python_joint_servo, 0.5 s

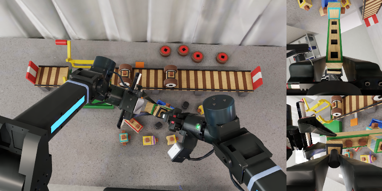R joints 20 75 42 -14 -28 -136, 291 -57 260, 40 64 -66, -5 -70 -71, 16. L joints -18 119 77 -39 67 103, 325 -19 227, -22 -90 -38, 87 -36 33, 31. Camera 150 3 845, 33 1 -94, -1 -100 -1
right.servo_j([0.352, 1.303, 0.728, -0.253, -0.480, -2.374])
right.gripper.move(0.016)
left.servo_j([-0.306, 2.081, 1.343, -0.686, 1.166, 1.789])
left.gripper.move(0.031)

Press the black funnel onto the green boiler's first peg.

right.servo_j([0.211, 1.469, 0.794, -0.280, -0.800, -2.606])
right.gripper.move(0.000)
left.servo_j([-0.311, 2.080, 1.341, -0.683, 1.192, 1.790])
left.gripper.move(0.000)
